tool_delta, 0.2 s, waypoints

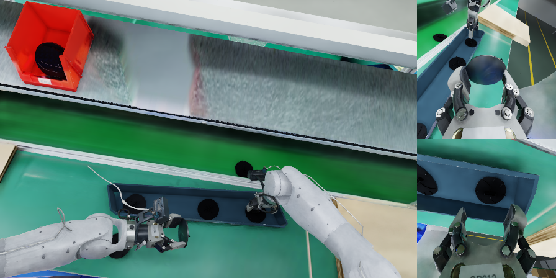R 302 939 292, -4 100 -1, 99 4 12, 86. L 13 823 171, 95 30 12, 21 -30 -93, 73. Camera 1016, 10 84 53, 99 -11 0

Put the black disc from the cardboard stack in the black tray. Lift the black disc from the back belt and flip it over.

R496482473510502501522 L506497500497508502489
